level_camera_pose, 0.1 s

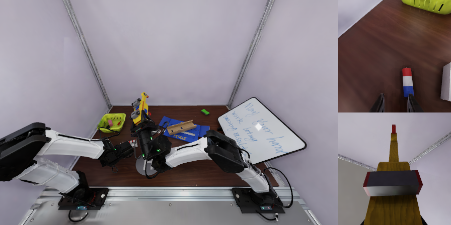R -137 341 406, -31 -40 86, -79 62 0, 44. L -358 618 376, -51 66 55, 79 10 61, 29. Camera 651, 0 63 78, 100 1 0
R466585352469460586421562500044 L411655344449566555579510561029

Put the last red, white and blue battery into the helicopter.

R466585352469460586421562500000 L412652346451563560579502562029
